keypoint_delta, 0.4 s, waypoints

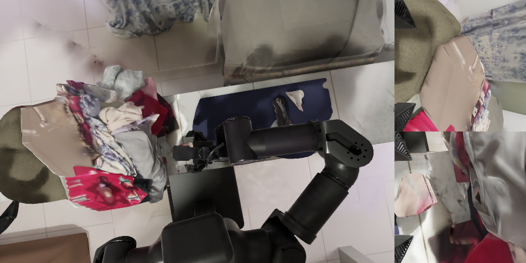R -60 912 -30, -48 88 1, 3 0 100, 103. L -586 680 -139, 29 57 77, 94 1 -35, 103. Camera 990, -2 100 5, 100 2 0

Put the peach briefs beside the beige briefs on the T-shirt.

R498557496502501497504501506
